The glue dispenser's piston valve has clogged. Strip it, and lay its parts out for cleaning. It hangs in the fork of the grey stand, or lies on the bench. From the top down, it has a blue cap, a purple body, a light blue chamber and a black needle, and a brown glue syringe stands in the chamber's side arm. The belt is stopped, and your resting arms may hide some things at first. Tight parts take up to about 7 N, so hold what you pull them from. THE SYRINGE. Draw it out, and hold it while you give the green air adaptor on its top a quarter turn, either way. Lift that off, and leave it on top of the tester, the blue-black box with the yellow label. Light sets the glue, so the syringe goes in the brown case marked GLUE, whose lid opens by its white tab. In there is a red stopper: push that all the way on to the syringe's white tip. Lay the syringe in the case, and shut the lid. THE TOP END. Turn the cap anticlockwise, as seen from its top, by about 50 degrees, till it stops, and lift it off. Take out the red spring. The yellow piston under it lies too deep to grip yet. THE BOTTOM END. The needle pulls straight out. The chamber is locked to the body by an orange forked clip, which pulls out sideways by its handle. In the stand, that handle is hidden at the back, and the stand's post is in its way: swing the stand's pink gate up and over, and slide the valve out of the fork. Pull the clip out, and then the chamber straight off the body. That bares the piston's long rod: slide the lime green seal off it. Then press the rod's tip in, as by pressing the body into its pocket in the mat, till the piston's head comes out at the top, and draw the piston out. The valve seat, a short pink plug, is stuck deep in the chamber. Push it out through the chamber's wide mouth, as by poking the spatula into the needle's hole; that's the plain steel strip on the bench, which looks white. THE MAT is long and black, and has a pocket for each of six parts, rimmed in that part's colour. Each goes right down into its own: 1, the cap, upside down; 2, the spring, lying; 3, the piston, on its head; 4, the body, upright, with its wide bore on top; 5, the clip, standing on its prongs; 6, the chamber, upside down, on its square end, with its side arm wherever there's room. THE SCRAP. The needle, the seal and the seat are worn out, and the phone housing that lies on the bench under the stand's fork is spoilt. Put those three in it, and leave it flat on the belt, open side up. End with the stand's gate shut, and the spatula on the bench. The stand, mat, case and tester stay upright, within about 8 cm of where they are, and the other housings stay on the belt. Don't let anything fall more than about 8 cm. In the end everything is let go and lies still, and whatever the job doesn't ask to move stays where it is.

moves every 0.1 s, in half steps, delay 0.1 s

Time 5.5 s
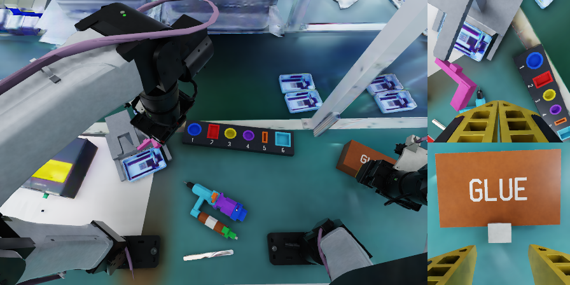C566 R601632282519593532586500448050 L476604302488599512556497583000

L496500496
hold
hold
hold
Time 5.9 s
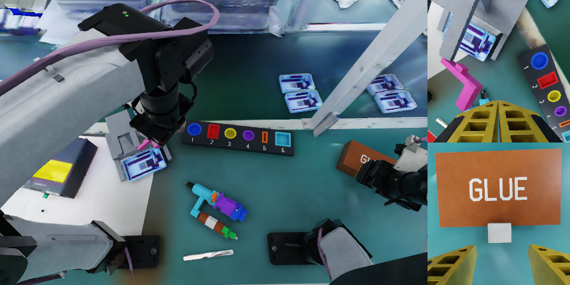C566 R601632282519593532586500448050 L476605301487599510556499583000

hold
R500512506 L500490502503510508500
R499524512500498500500 L498480502505522518500
R501536516 L498470504506532528500
R507536520 L495462510510536533500
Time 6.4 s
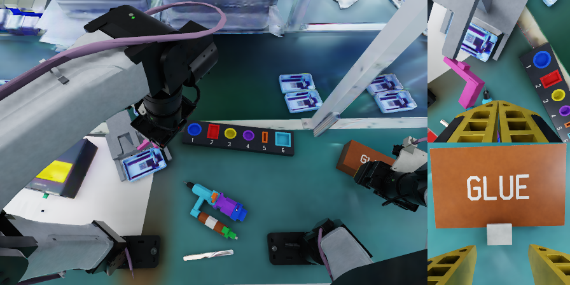C566 R601635282518593531586500449050 L476604300483598510560502580000

R511520519 L482470503510532529540
R511506517504502496500 L470478494508526525540
R509496513504502496500 L463484487507522522532
R505496508 L459486479507520520507
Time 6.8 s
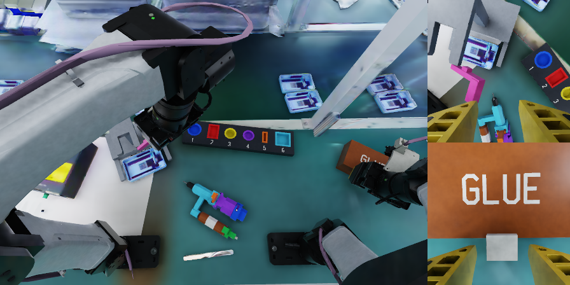C566 R601639283518593531586500449050 L475602300473595516570508571040

R502496506 L459486477509520519500
R500496506 L461486477509520517500
R500496506 L469504488507514513500
R500496504 L476524496505508508500
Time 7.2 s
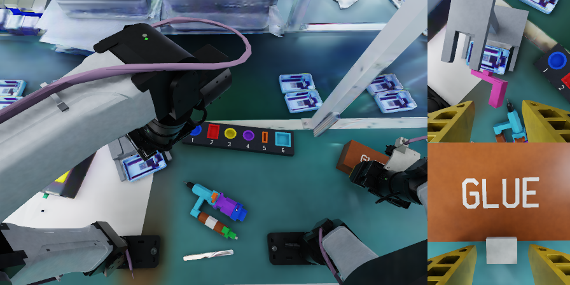C566 R601639284518593531586500449050 L470602295466592520576514564045

R502496502 L486534505506504504500
R504496502 L495532512508504501500
R502496502 L497514516512504497500
R502496502 L493500514512504497500
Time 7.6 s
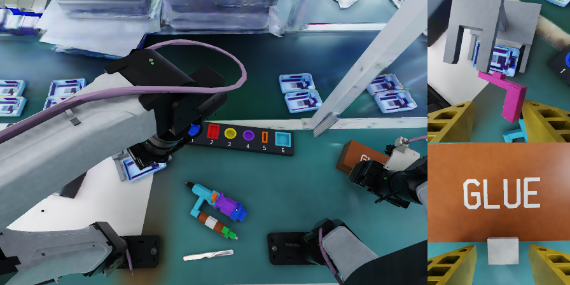C566 R601639284518593531586500449050 L468608293463591518576519563045

R502496502 L482478507512504497500
R504496502 L470462500510504497500
R504496502 L458454493508502499500
R502498502 L447452486506502500500
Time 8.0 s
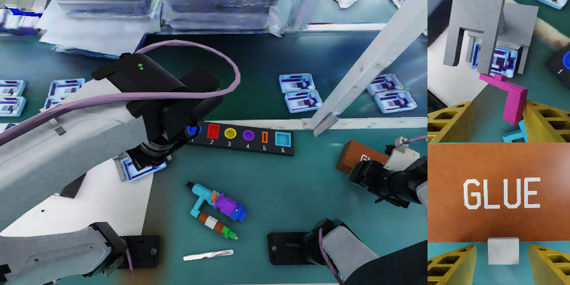C566 R601639284519593531586500449050 L467607293466591521577514562045

R502498500 L437458478
L430464471499502508500
L428480469499502510500
L428496469497502510500
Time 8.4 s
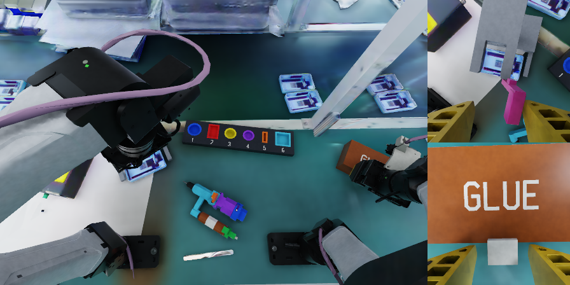C566 R602639284519593531586500449050 L460601290468592524577510563045

L434514471497504510500
L440524474497504508500
L453532483500506506500
L466534492504506504500
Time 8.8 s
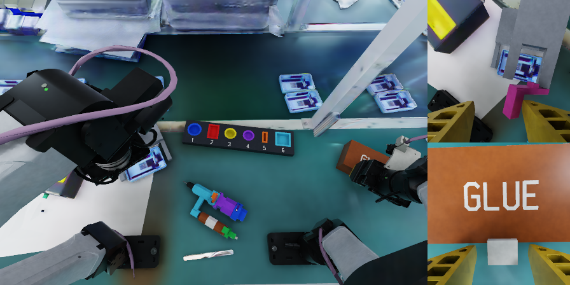C566 R602639284519593531586500449050 L451604285466592521576514564045

L476532498504504504500
L482530501504504504500
L484518503
L486508503
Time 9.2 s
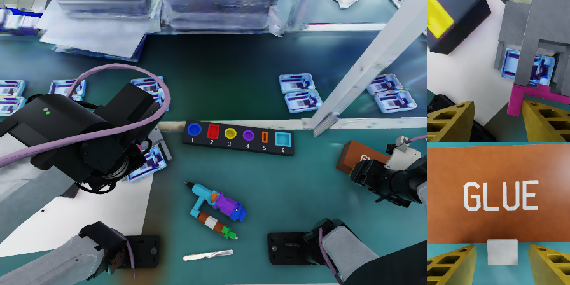C566 R602639284519593531586500449050 L449610284467592523577513562045

L484502501
L484500501
L488484501
L488472501
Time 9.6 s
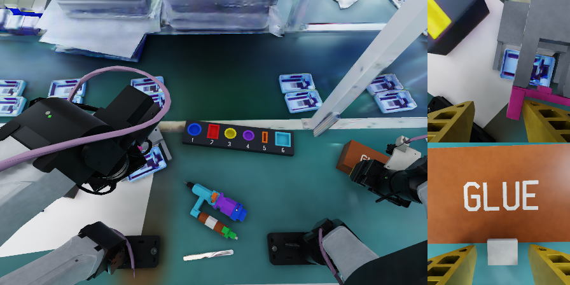C566 R602639284519593531586500449050 L449611284467592523578513562045

L490462501
L490462501
L490462501
L492468501
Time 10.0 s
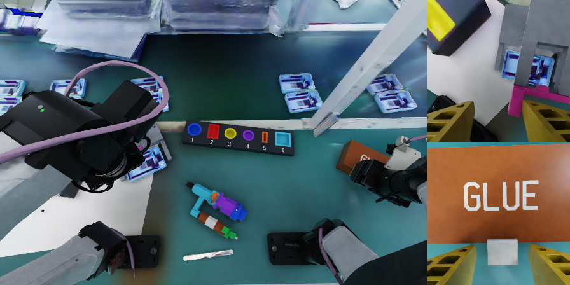C566 R602639284519593531586500449050 L448608284466591522578514561045

L498466506
L499466508
L501468508506500498500
L501468508506500498500
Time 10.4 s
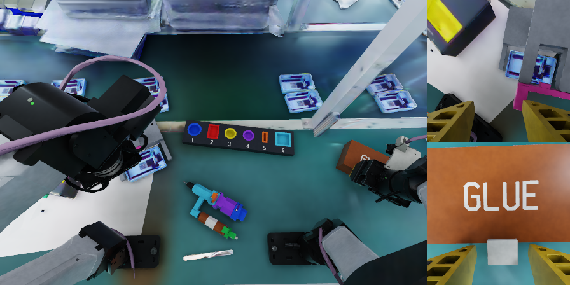C566 R602639284519593531586500449050 L447605284465591521577516561045

L501474508506500498500
L501478510506500498500
L501484508
L501486510
